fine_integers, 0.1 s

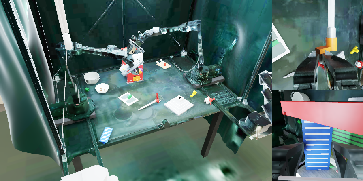R 254 16 207, 3 70 -71, -2 -71 -71, 45. L 2 55 207, 25 -49 -83, -2 -86 50, 7. Camera -1021 484 936, 73 -30 -62, -38 -93 0
25389,1599,20733,-23583,356,-236,4509,194,5472,20680,25938,624,3350,654

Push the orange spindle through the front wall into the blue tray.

25405,1603,20740,-23581,360,-245,0,910,5415,20710,25821,669,3260,0
